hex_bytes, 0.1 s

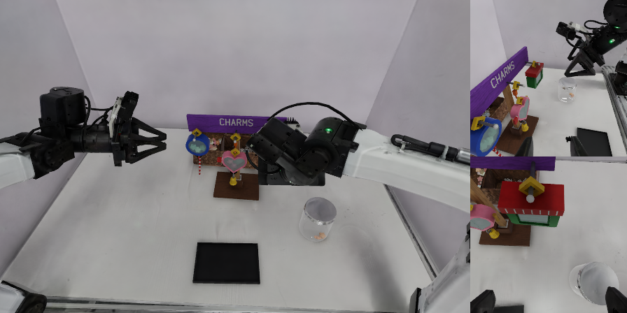R 131 439 446, 8 71 70, 100 -6 -5, 93. L -157 366 458, 97 17 20, 20 2 -98, 30. Camera 691, 1 67 75, 100 -2 0

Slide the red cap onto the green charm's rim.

7D281B7F37F68007F4026800800800800800800AF0
